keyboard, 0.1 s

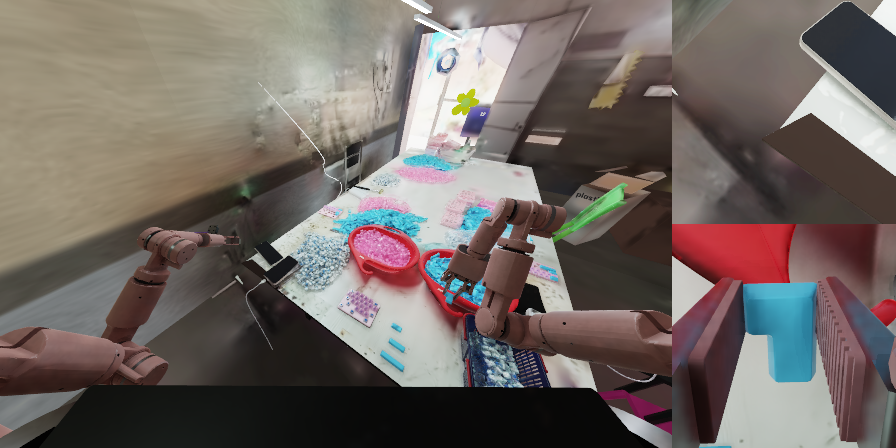R 379 561 358, 1 100 0, 79 -1 -62, 25. L -441 524 573, -2 69 73, 100 0 2, 81. Base. Camera 704, 0 61 80, 100 0 0

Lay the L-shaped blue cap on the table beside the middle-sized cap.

R> a22 f9 s15 x5
